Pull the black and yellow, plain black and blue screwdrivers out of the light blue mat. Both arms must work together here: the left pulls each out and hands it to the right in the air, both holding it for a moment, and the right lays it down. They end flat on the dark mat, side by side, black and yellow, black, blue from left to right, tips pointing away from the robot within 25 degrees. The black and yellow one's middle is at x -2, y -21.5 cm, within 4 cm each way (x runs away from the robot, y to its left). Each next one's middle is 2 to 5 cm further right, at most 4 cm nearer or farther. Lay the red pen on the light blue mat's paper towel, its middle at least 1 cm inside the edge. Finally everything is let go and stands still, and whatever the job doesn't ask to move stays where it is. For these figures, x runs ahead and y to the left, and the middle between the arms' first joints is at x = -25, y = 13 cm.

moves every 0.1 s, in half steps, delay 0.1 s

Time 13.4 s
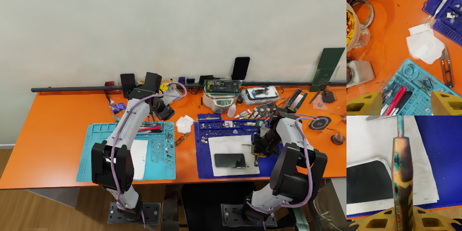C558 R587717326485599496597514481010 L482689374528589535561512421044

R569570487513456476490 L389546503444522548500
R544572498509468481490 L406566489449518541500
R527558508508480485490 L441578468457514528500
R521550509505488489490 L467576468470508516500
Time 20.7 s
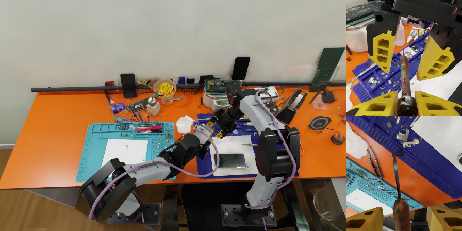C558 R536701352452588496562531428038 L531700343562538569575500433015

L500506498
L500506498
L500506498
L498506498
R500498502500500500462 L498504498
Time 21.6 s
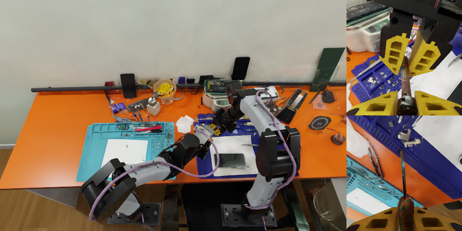C558 R536701352452588497563531429010 L531700343562538569574500433015

R500498502498502500490 L498504500
L498504500
L498504498
L498504498
L498504500
L498506500
L498506498
L498508498499500504530
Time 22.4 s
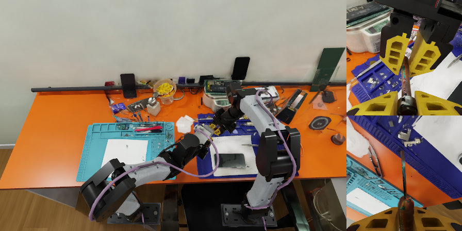C558 R536700352453588497563531429010 L531699343562537569575500433015

L498508498499500504530
L498508498499500504524
R502508498
R504510497
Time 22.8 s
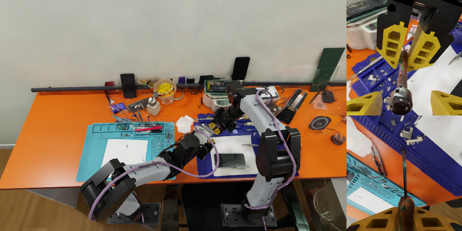C558 R535700353452587497561531427010 L530701343561539569575500434044

R504510497 L502496502
R509512505 L490488487
R514516510 L478480475
R562524494505480489490 L437476482491504511500
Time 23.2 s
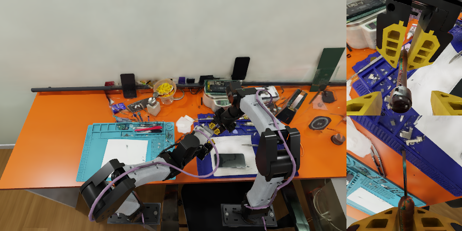C558 R535701353452588496561530427010 L529700341561540569574501433044

R608528475514466482490 L403476499483506526500
R643532456519452473491 L381496530472508544500
R657538436518442467491 L382514549461512556500
R654528432521434465490 L390530549452520563500
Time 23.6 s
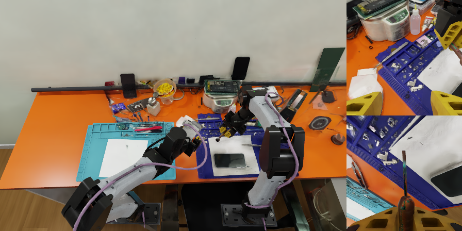C558 R553707349459591494572528436010 L512693348552551568576508436044

R655522434523430463491 L391544543446526566500
R657524436523428463491 L388550538444528566500
R659526440523428461491 L384546534444528564500
R660530446523428461491 L381538532446526564500
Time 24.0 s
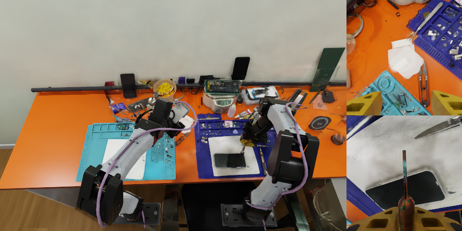C558 R576713338473596493589522460010 L493696361533579551569517430044

R661530450523428461491 L380532535446524562500
R640540463521434463491 L376530535446522564500
R621550471520440467491 L370530536446520564500
R581560487515452474491 L382546524451516557500
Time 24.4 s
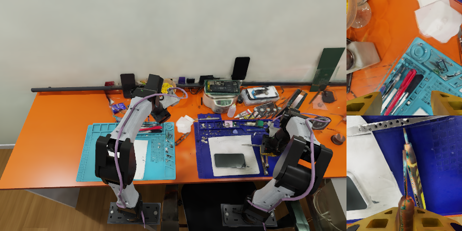C558 R598721328487599496598512485010 L476698374510595531557520420044

R551564501511466480491 L395562514456512548500
R530556510508476485491 L428570494466508531500
R519548509505486489491 L454568490478506517500
R517532508505492489491 L473560492487502508500
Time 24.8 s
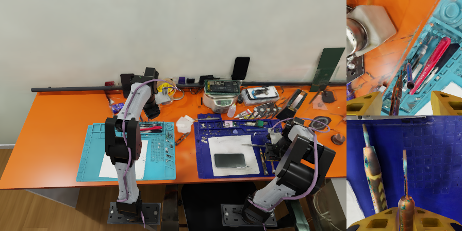C558 R602730327492600499600508498010 L464707378492598516549518415044

R515520506505494491491 L481560497492500503500
R512514502503496492491 L486554504
R508510499499496494491 L486552504
R505508495497496494491 L488538504
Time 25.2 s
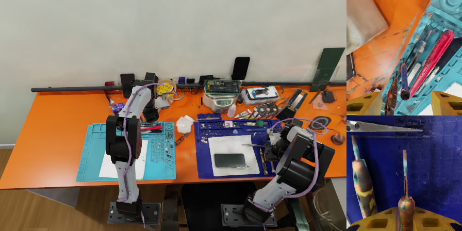C558 R603732328494600501600506499010 L464713377491599515547517414044

R505506493497496494491 L488526502496496499500
R505504493497496494491 L490520499494496499500
R505504493 L489518495494496499500
R503504494 L489518493492496499500
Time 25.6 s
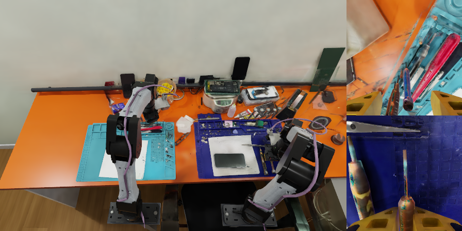C558 R604732328495600500600505500010 L463714378491598516547518414044

R501502496 L489518493492496499500
L491516493494496499500
L495508497
hold
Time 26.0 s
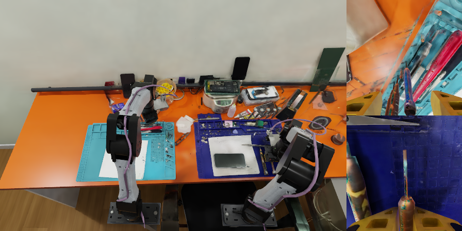C558 R604733327496600500600504501010 L462716378491599514549516414044

hold
hold
R500500500502500500515 L502500498496500503460
R500498502502500500515 L502500500495500505460
R500498502502500500512 L502500500495500505477
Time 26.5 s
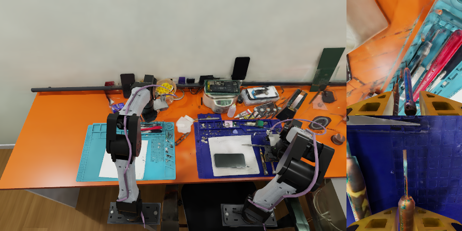C558 R604733327496600500600504501023 L462717378491599513548516414008

L502498500497498505493
R502482500 L500500500499498504493
R502464502 L500498500499498504493
R492438503500504502500 L500490498
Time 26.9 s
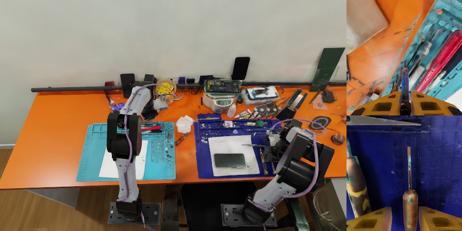C558 R604732327496600500600504501023 L462717378491599512549515414008

R485416508499508504500 L501480496
R464410517495516509500 L503462494
R440414516492524515500 L505446493
R417428513487532520506 L507434489
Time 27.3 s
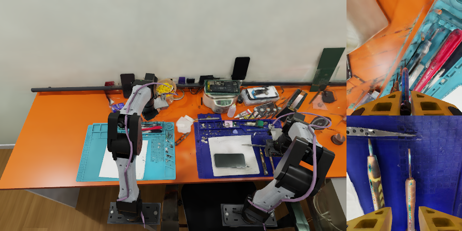C558 R602721331496600501600504499023 L462714378489599511549515414008

R403434511485540526506 L508426487
R395434516484544528506 L536426471508500487493
R396434518484548528500 L565424457519498473493
R394438519482550529505 L595438441530494455493
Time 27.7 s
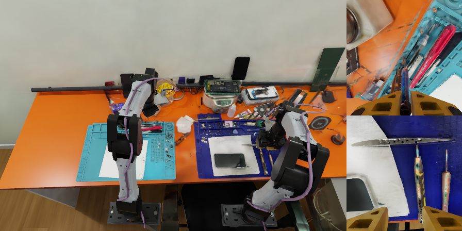C558 R588711337488599498598512485031 L464707375490599511550514415008

R393444517478552531500 L619448439540492442493
R393448517476552532505 L633460451547488433493
R396446518478552531500 L638468465550488426493
R396442518478550529500 L644468476554486424493
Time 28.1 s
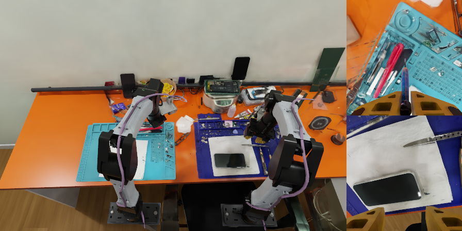C558 R573702343477597496592521466037 L480705360513596524557512419008

R396442518478550529500 L645460480558486421493
R396442520476550530505 L645450484560486421493
R396442522476550530505 L645442486562486419493
R398448522476548530506 L643436486561484417493
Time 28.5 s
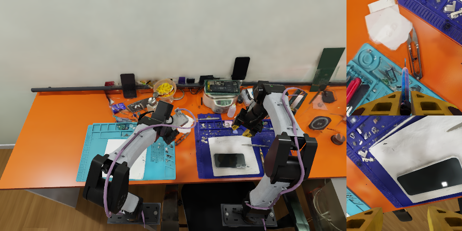C558 R558694349466594497581528449041 L498709350537583543565510425008

R400454520476548530500 L643430486561484415493
R411478512477540525500 L639424495558482419493
R420500509481534521500 L634416506556480424493
R438524506486524514500 L619414526546482439493
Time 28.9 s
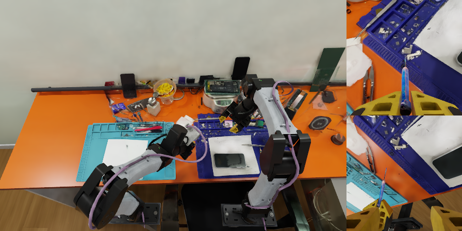C558 R545689352456590497569531434044 L519711341556560557569504428008

R450542505489518510500 L600426537534484455493
R460550503493512507500 L568430539526486466493
R463546507497510506500 L552428537522490471493
R467536511499508508493 L536428527521494475493
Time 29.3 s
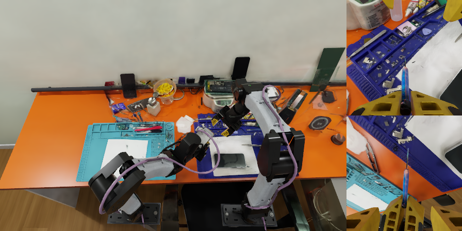C558 R539697351455589495565529430044 L531710344559549564573502432008

R471528512501508508493 L525438519517496479493
R479516511501506506500 L518448512516498484493
R485506508499506506500 L517450510514500484493
R489498508499504506500 L517452508514500484493
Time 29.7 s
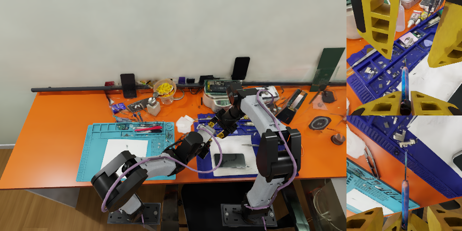C558 R537701352454589497564530429038 L532708346559546566574501433008

R491498505497504506500 L517454508512500486493
R492498503497504506500 L515458506512500486493
R492498501497504505500 L511466507509500491493
R494500501497504505500 L505476505507500493493
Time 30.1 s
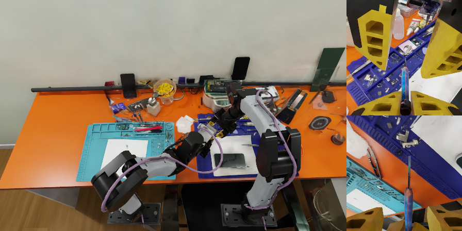C558 R536700352453588497563531429038 L534705346561541568574501433008

R496500503 L502484502
L500490500
L498494498
L498496498
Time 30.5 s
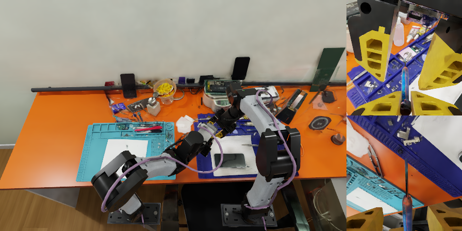C558 R535701352452588496562531427038 L534703347561539569574500433008

hold
hold
L498504498
L498504498
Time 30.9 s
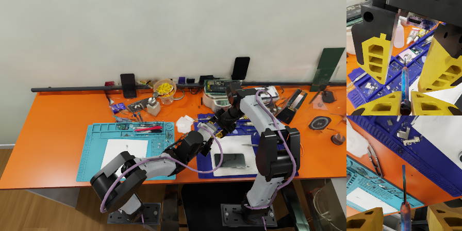C558 R535701352452588496562531427038 L534702347562538569574500433008

L500504498
L498506498
L500506498
L500506498
R502500498500500500462 L498506498
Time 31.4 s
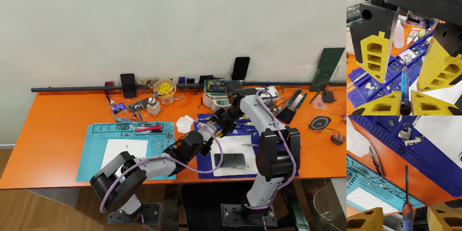C558 R535700353452588497562531428038 L534702347562538569575500433008

R503498495500500500462 L500506498
R503498495500500500483 L500506498
R502498498500500500494 L501506496
R501498496500500500494 L501506496
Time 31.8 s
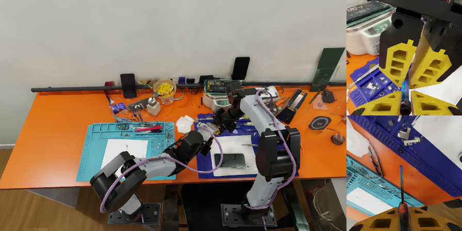C558 R536700352452588496562531428006 L534702347561538570575501434008

R501498496500500500494 L501506496
L500506498
L500506498
L500506498
L500506498
L500506498
L500506498
L500506498498502500537
L500506498498502500537
L500504500498500500526
hold
L497498505
